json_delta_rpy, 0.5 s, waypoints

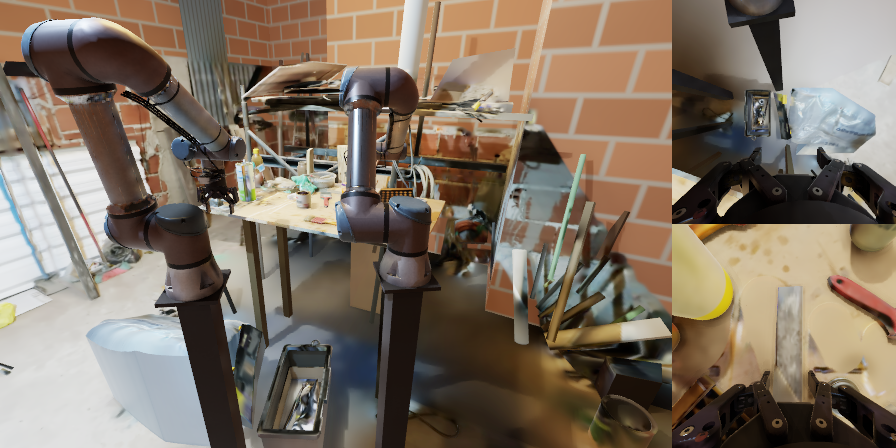R 653 -283 925, -1 0 -100, 89 46 0, 61. L 377 311 1002, 0 0 -100, 19 98 0, 87. Camera -806 -23 1443, 92 -9 -39, -10 -100 -1

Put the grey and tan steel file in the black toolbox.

{"right": {"position": {"x": 0.3, "y": -2.0, "z": -2.5}, "rotation": {"roll": 0.0, "pitch": 0.2, "yaw": -0.1}, "grip": 0.25}, "left": {"position": {"x": 0.1, "y": 0.0, "z": 0.1}}}
